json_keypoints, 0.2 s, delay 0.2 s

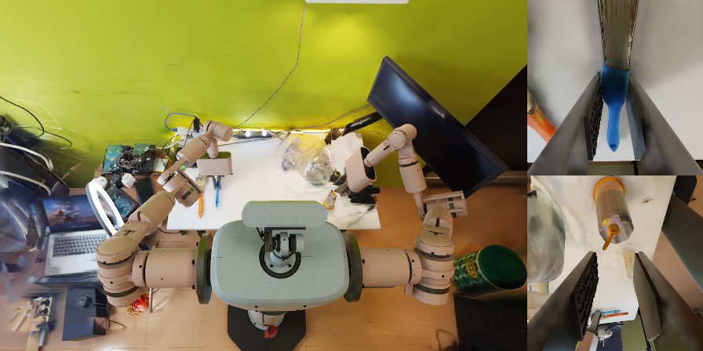R 390 -278 173, -8 40 -91, -99 3 11, 26. L 473 231 17, -32 -2 -95, 1 -100 1, 17. Camera -160 49 1291, 47 -2 -88, -1 -100 2
{"right": {"points": [400.2, -326.4, 282.5, 413.2, -278.9, 170.7, 367.0, -277.4, 175.6]}, "left": {"points": [511.2, 233.1, 130.9, 472.8, 212.5, 17.6, 472.5, 249.9, 17.0]}}

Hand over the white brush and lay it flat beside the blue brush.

{"right": {"points": [378.7, -407.0, 232.9, 384.3, -369.5, 116.7, 340.1, -382.5, 119.6]}, "left": {"points": [511.6, 234.9, 130.0, 473.1, 208.0, 16.7, 472.7, 258.4, 16.1]}}
